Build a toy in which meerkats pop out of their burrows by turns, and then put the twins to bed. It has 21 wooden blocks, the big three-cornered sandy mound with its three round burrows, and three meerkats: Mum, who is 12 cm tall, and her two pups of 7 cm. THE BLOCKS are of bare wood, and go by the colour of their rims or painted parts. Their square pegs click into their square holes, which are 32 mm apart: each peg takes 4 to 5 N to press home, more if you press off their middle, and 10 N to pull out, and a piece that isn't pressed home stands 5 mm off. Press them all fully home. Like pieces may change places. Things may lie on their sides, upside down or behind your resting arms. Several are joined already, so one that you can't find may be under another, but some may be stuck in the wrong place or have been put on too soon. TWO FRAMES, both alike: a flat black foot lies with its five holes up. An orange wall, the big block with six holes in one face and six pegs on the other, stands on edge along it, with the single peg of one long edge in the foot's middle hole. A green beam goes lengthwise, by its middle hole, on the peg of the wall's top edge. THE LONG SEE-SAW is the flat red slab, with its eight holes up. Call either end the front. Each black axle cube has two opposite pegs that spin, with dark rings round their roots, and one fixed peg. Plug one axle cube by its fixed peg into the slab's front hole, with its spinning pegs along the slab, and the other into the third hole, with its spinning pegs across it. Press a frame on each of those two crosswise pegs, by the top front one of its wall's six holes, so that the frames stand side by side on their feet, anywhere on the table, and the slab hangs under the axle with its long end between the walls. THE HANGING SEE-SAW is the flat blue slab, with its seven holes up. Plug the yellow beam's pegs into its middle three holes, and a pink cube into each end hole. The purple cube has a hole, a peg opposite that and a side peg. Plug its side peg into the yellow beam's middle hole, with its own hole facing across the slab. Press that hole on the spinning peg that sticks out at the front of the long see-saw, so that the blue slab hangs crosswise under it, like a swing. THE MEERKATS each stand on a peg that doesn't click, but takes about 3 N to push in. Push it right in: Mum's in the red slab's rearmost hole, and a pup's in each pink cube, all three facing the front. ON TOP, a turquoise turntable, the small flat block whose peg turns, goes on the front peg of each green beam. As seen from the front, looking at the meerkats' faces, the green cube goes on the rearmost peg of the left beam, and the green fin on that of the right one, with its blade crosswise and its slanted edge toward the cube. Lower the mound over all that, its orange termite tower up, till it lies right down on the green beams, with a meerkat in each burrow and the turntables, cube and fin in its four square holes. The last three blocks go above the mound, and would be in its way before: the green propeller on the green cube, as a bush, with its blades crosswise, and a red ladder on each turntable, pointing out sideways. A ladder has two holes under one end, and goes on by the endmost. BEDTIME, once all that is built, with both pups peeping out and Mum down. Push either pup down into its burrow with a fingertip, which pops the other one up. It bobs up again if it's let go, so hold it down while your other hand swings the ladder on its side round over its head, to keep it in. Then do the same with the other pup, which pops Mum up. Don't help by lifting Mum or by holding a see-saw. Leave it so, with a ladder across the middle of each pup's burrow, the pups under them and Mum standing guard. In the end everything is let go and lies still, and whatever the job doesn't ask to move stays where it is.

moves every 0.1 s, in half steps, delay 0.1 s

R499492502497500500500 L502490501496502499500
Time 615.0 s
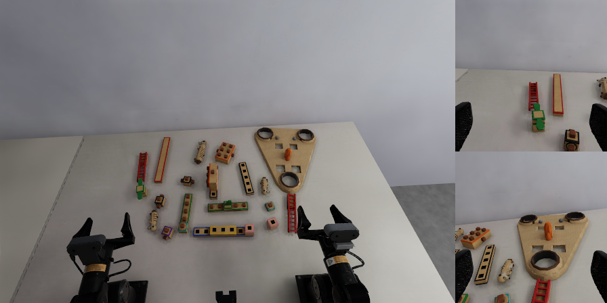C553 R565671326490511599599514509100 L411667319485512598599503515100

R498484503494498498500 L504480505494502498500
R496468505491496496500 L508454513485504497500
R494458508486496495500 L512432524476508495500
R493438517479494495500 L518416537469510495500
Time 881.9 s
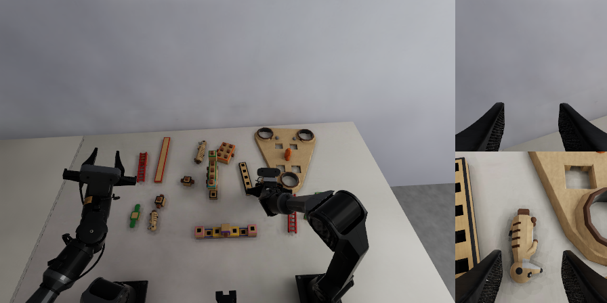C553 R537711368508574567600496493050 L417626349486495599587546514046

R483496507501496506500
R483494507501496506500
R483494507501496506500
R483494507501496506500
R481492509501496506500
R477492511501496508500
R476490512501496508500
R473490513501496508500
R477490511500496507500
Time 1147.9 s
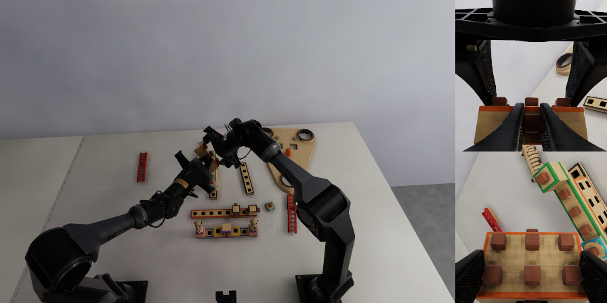C553 R484664376452580536563560451078 L483661368547522586562561450013

R502496501
hold
R502506501
R502506501
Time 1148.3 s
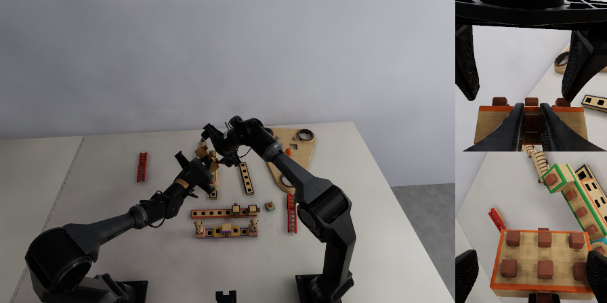C553 R484661377451578538562562452091 L483661368547524585562560449013

R503506500
R503508500
R503510500
R503510500
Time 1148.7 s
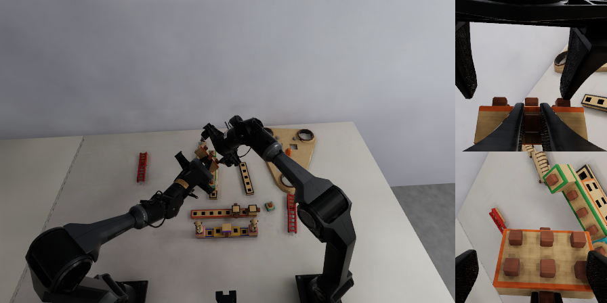C553 R484661377451578538562562452091 L483662368547524585562560449013

R503510500
R503508500
R508502496
R513494492
R521480485
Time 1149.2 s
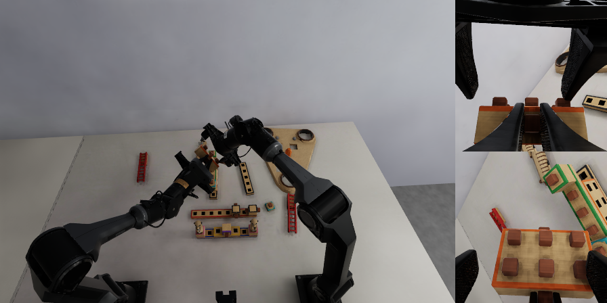C553 R484660377450578538562563452091 L483661368547523585562560450013

R530474479
R550468479498504496500
R567464482498508496500
R569468486496510495500
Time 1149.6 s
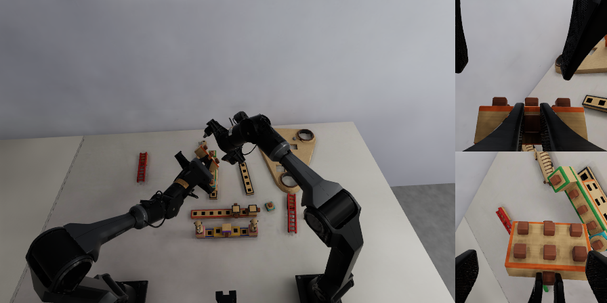C553 R488653374449576540560565453091 L483661368547523585562560450013

R576476490496512495500 L503500512496498502490
R582482495496514495500 L506500526491496506490
R586486497496516495500 L508500533488494506490
R588486497496518495500 L525500538481500506490
